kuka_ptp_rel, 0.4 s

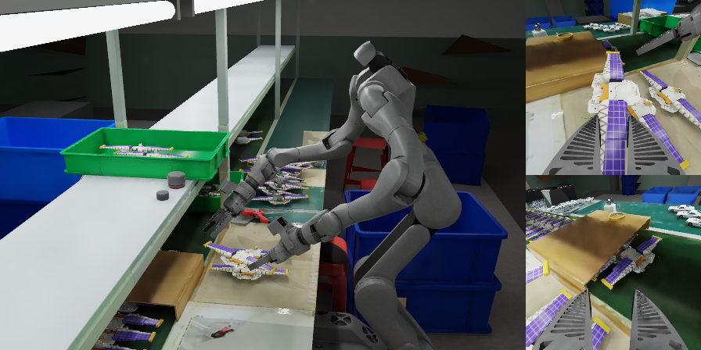R joints -42 -27 -28 -95 29 -39 10, 583 -21 102, 57 52 -63, 57 -81 -14, 74. L joints 98 70 10 -125 -49 4 15, 361 211 109, 69 -33 -65, -43 -90 1, 47. Camera 104 1778 1013, 14 -93 -34, -99 -15 0

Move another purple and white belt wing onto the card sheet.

R: PTP_REL {A1 1.24, A2 13.05, A3 3.05, A4 8.66, A5 -1.74, A6 0.12, A7 -10.74}
R: GRIP(75.1)
L: PTP_REL {A1 1.58, A2 -8.52, A3 1.04, A4 -2.81, A5 1.49, A6 2.78, A7 9.75}
L: GRIP(4.0)
